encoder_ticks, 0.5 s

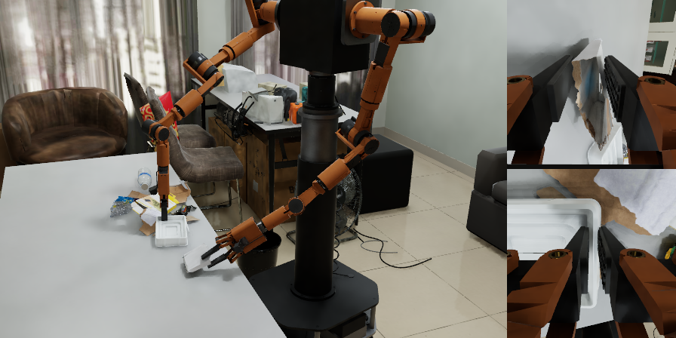R joints 159 -102 -134 11 37 63 36, 546 -224 58, -2 -10 -99, -46 -88 10, 7. L joints -92 -105 100 -46 50 -8 -118, 579 134 48, 77 -39 -51, 44 -25 86, 27. Torso joints 153. Base. Camera 1367 1445 910, -56 -76 -34, -81 59 0
3860,882,518,2176,2466,2764,2453,7,1003,854,3180,1521,2621,1955,709,27,153,0,0,2048

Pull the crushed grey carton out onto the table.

3860,882,518,2176,2466,2763,2453,29,1004,855,3184,1520,2606,1956,720,58,153,0,0,2048
